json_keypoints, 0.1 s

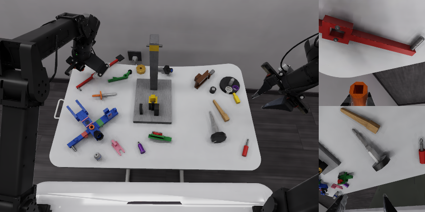R 306 -309 187, 1 44 -90, -66 -67 -34, 38. L 519 296 64, 16 37 -92, -91 41 1, 16. Camera 0 -1 700, 48 -2 -88, 1 -100 3
{"right": {"points": [304.3, -361.4, 294.8, 324.7, -289.2, 196.8, 286.9, -328.1, 177.2]}, "left": {"points": [499.8, 251.6, 173.4, 502.7, 303.3, 63.7, 535.2, 288.7, 63.4]}}

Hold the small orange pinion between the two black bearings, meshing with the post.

{"right": {"points": [304.4, -361.6, 294.7, 325.1, -289.0, 196.9, 286.6, -328.7, 177.0]}, "left": {"points": [488.1, 263.9, 173.2, 484.9, 309.8, 61.9, 504.4, 305.4, 61.3]}}
